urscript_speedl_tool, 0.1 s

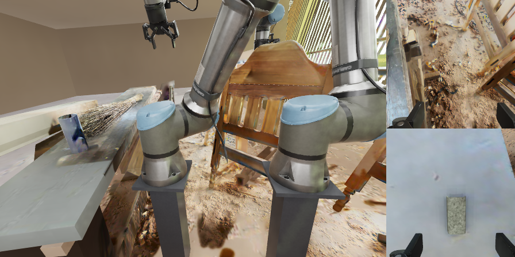R 391 55 1051, 0 100 0, -25 0 -97, 88. L -126 -97 860, 5 87 49, 99 3 -16, 88. Camera 115, -2 34 94, 100 7 0

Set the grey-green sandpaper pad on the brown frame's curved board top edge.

speedl(in_tool([0.012, 0.000, 0.012, 0.00, 0.00, 0.00]), a=5) # right
rq_move(8) # right
speedl(in_tool([0.000, 0.000, 0.000, 0.00, 0.00, 0.00]), a=5) # left
rq_move(0) # left
